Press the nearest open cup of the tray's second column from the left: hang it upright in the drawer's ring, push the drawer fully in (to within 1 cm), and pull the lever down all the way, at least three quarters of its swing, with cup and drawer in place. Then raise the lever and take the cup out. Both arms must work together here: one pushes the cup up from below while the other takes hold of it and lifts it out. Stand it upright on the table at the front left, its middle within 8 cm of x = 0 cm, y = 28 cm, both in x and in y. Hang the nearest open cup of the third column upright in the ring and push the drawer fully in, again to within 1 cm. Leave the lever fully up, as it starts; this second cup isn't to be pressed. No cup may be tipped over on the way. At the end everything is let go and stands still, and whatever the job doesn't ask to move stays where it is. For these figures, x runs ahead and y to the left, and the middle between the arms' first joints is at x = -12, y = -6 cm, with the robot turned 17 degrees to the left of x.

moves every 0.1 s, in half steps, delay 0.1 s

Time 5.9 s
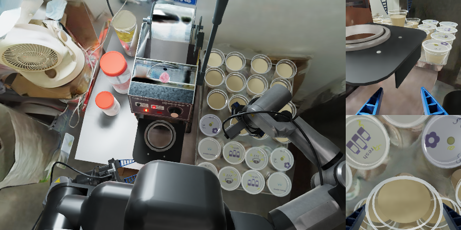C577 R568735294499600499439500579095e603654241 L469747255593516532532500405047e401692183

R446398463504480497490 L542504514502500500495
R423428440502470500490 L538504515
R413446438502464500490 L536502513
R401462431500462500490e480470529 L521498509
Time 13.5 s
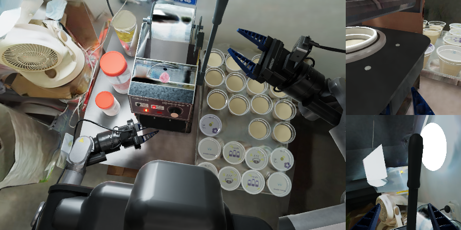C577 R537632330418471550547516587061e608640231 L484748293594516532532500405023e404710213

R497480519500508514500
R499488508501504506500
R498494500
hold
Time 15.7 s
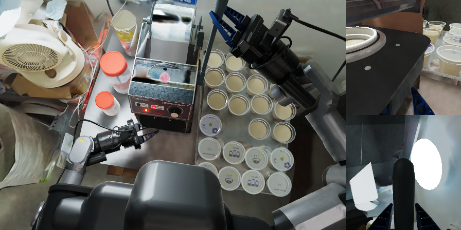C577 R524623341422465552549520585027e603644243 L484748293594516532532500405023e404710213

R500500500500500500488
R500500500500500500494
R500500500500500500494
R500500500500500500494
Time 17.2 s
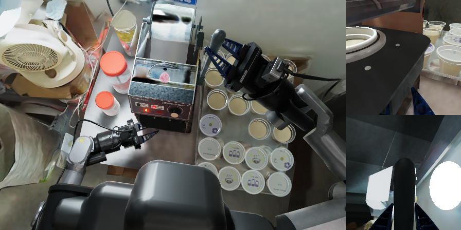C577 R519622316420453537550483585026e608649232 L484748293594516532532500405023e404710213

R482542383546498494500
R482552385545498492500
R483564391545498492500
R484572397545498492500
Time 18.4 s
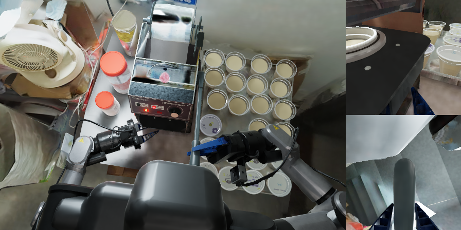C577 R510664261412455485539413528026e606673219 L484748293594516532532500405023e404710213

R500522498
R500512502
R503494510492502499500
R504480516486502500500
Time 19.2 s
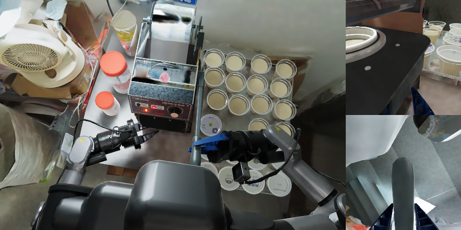C577 R511653267413450495542422547026e608670219 L484748293594516532532500405023e404710213

R514406585454504506500e508472501
R516414589454504506500
R518422597452504507500
R518430602454504506500
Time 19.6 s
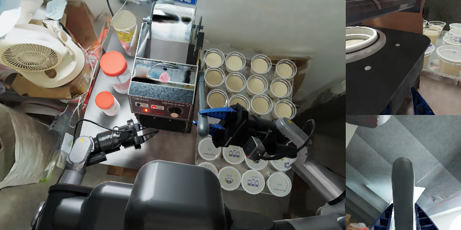C577 R514637282416447511545442568026e609664220 L484748293594516532532500405023e404710213

R519440610454502506500
R520448614454502504500
R521460618454504504500e491490540
R521468620454504506500e488492544
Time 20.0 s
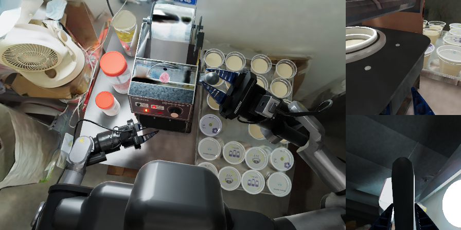C577 R517625304418450529547471584026e609658227 L484748293594516532532500405023e404710213

R521480624454504506500
R522490626452502507500
R520500614458504506500
R516506603464504503500
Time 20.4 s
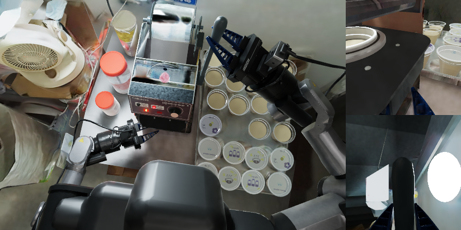C577 R521622327421458545548504588026e606654236 L484748293594516532532500405023e404710213

R512508571476502501500
R508506545486502500500e487496522
R506504525492502501500
R505502520494502501500
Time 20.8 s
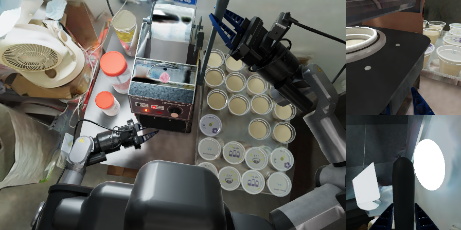C577 R523623340422465551548519586026e603651242 L484748293594516532532500405023e404710213

R502502512
R501500506
hold
hold
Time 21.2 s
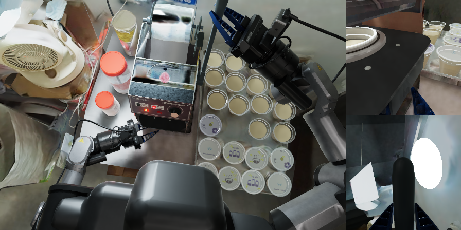C577 R524623341422466552548520585026e603651243 L484748293594516532532500405023e404710213

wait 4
R501500504500502500520
R501500504500502500520
R500500500500500500514
hold
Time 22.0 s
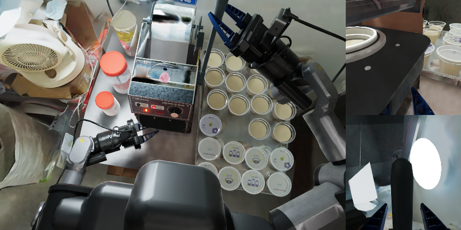C577 R524623342422466553549520585044e603651243 L484748293594516531532500405023e404710213

hold
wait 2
R524510485 L495502478
R546522469 L492502455
R561544457500500498505 L487502425
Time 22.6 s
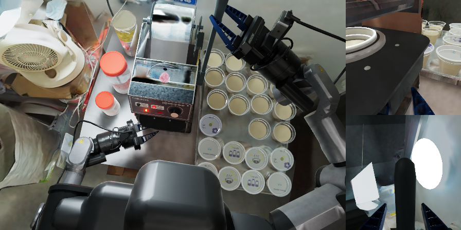C577 R528624339422465552548520585045e605651239 L483747290593516532532501405023e404708209

R561558447 L486502411
R540588438498494488495 L485504405
R517612431499488478493 L485504407
R504626427498486474488 L485502409
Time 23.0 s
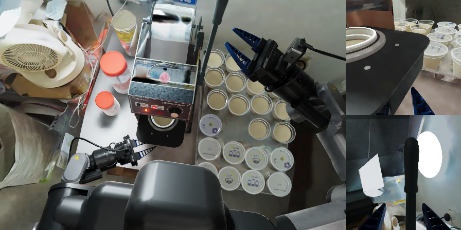C577 R535637328418469549546516587045e609651230 L480747275593516532532501405023e404704197

R502628425498486474492e511516460 L486502411
R497630424498486474488e507522465 L488502429
R500626425499486478491 L491502447
R497626424499486478488 L494500460
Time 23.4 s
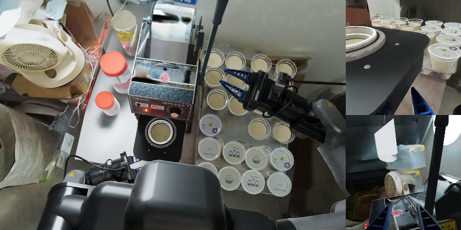C577 R534662312409486539538507592031e611653223 L478748260593516532532501405023e405697185

R498628426499486476492 L495500466
R493630424498484474488 L497500480500500500515
R490628427498484474490 L499500490500500500515
R482628430497488478492 L481498497500500500509
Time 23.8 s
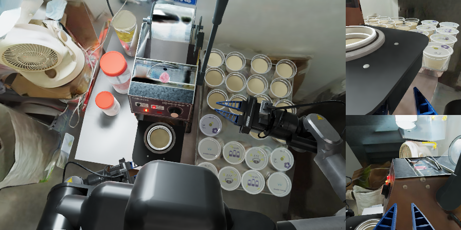C577 R533691295404505527527500596014e611657219 L477748255593516532532500405037e406694182

R474626431496490482500e496546482 L461498495
R465628434494490485500e492558485 L442498488
R459622441494492489500 L435496483
R461606451497494490500 L431494481
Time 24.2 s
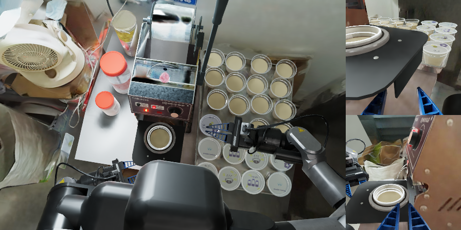C577 R526716282403517520520499598011e610664217 L468746253594515532532501405037e403692182

R466592456497494490500 L433490483
R478564471497496492500 L453488493
R485544480 L472486504
R493522491 L492468527500500500522
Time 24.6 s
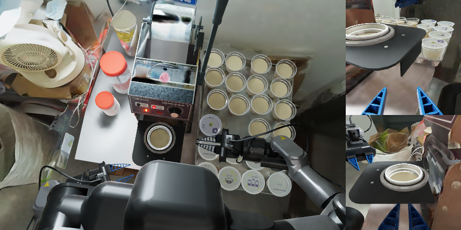C577 R521729276404522516517499599011e608671217 L459744252593516532532501405037e399688181

R497510496 L502452546500500500522e464484517
L513436567500502502534e459486528
L522430574500502502523
L522434570504502501527
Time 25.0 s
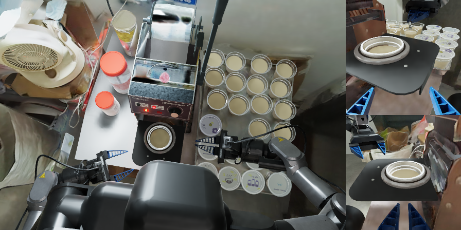C577 R521731275404522517517500599011e607672217 L460734262593517532533499406074e393686185

L518446558502502502516
L512464541500502502515
L508476527502502502507
L504490514
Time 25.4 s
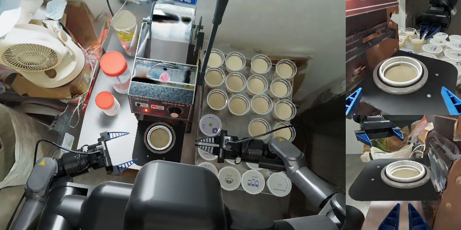C577 R521731275404522517517500599011e607672217 L463724273593517532532500405099e389687191

L501496504
hold
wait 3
R494528501
R488556502
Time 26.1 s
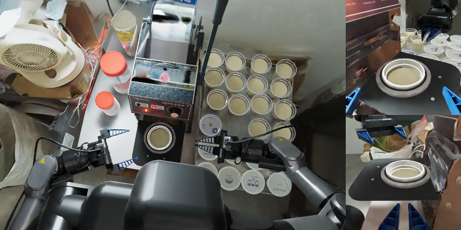C577 R521732275404522517517499599011e607674217 L463723274593517531532501405101e388687192

R476588501
R470608504498498500500
R450596507
R435572513
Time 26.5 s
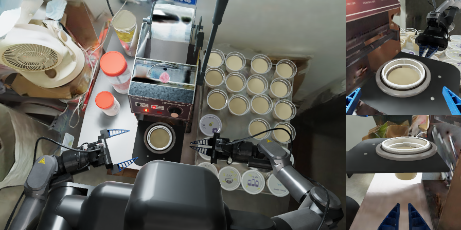C577 R516750276404523516517500599011e599686220 L463723274593517531532501405101e388687192

R423540515e451554513
R421522515e459542510
R428504516
R433498513
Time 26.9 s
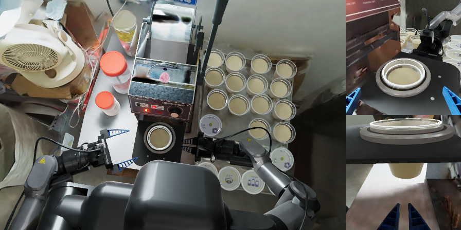C577 R501759278404523516516500599011e590696224 L463723274593517531532501405101e388687192

R445492510
R453490509
R468484504
R480476503503500504500
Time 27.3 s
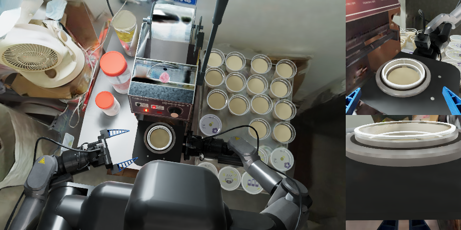C577 R491758280404523516517500599011e587699226 L463723274593517531532501405101e388687192

R490470503503500508500
R497466505502500512500
R494460503502500516500
R494462503502500514500
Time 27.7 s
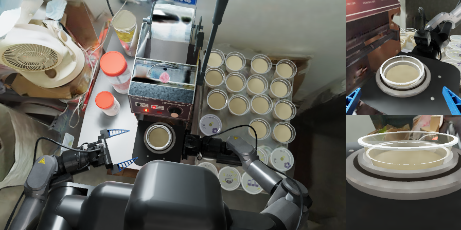C577 R489753280403518516516500599011e586699226 L463723274593517531532501405101e388687192

R496476501501500508500
R498486502e495506493
R500492500e495506493
R498492502
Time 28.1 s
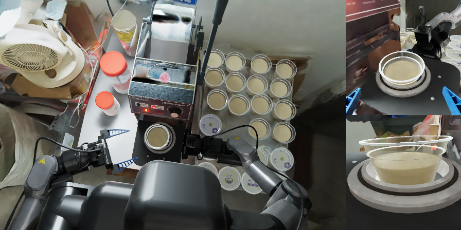C577 R489750280402514516517500599011e586700225 L463723274593517531532501405101e388687192

R498494500
R498494500
R498494500
R498494500
R498494500
R498494500
R498496500
hold
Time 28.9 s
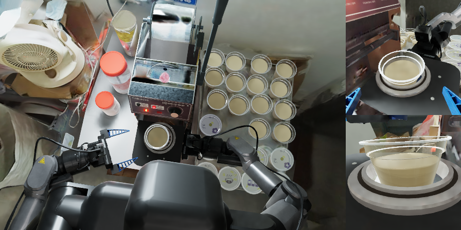C577 R489750280402513516516500599011e586700224 L463723274593517531532501405101e388687192

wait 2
L517514508500500498500
L536526513497500496500
L557534520
L566538525499500494500
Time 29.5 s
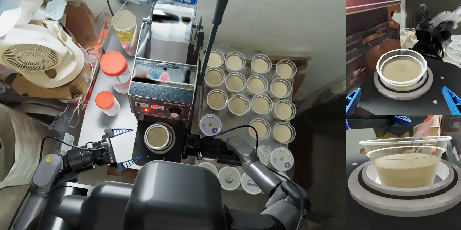C577 R489750280402513516516500599011e586700224 L468727276594517531532500405101e389690195

L570526525
L568516523
L557506518
L544502514
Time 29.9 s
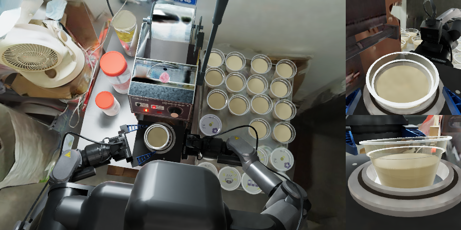C577 R489750280402513516516500599011e586700224 L481732281594515531532499405101e394699201

L534502509
L529502508
R500498500 L517502506500500500493
L506500503500500500493
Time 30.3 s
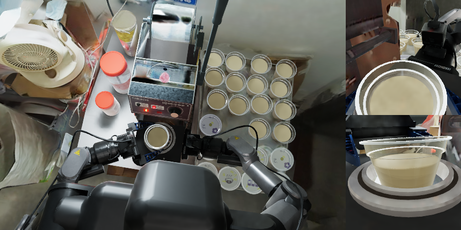C577 R489749280402513516516500599011e586700224 L486733282594515531532499405100e395701204

R500498500 L502500502500500500486
R502498502 L502500500500500500486
L502500500500500500486
L502500500500500500486
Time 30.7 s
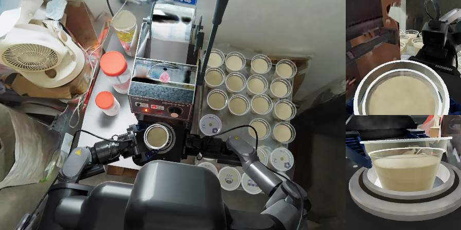C577 R488749280402512516516500599011e586700224 L487733283594515531532499405082e395701204

L502500500500500500487
L502500500500500500493
L502500500500500500493
L506476499497500508493
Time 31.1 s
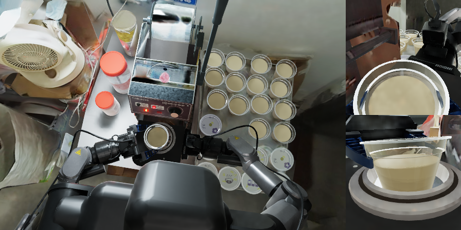C577 R488749280402513516516500599011e586700224 L487733283594515531532499405080e394701204

L510454497496500517490
L511428494500502516490
L509420495500502512490
R520502497 L494424499
